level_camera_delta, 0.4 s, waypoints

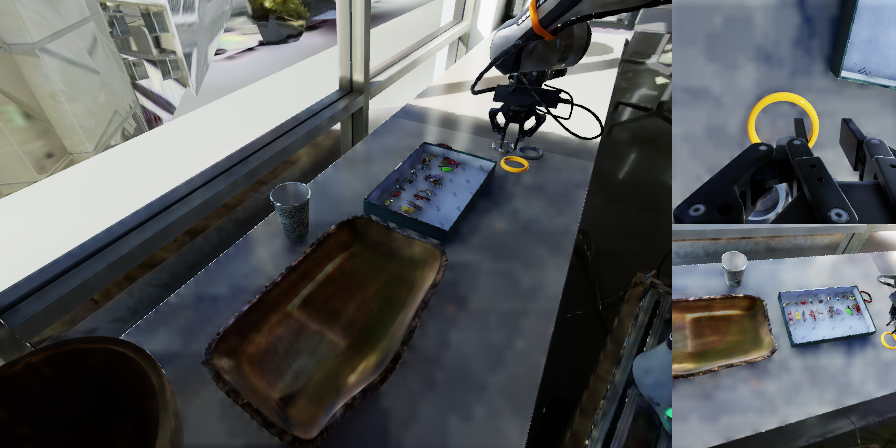R 450 495 879, 3 100 -2, -89 3 46, 31. Camera 574, -3 66 75, 100 4 0

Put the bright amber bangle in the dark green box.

R510513521502498502500
